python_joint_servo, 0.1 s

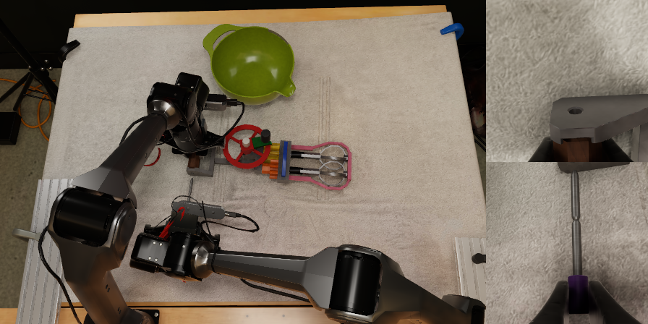R joints 78 129 -99 49 38 83, 215 200 28, 65 8 -75, -11 -97 -20, 11. L joints -14 110 -75 60 0 -10, 367 187 22, 0 0 -100, -10 -99 0, 24. Camera -33 17 968, 37 6 -93, 0 -100 -7
right.servo_j([1.360, 2.259, -1.727, 0.852, 0.669, 1.447])
right.gripper.move(0.011)
left.servo_j([-0.247, 1.926, -1.303, 1.047, -0.001, -0.175])
left.gripper.move(0.024)

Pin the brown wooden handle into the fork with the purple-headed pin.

right.servo_j([1.346, 2.256, -1.725, 0.836, 0.663, 1.422])
right.gripper.move(0.000)
left.gripper.move(0.000)
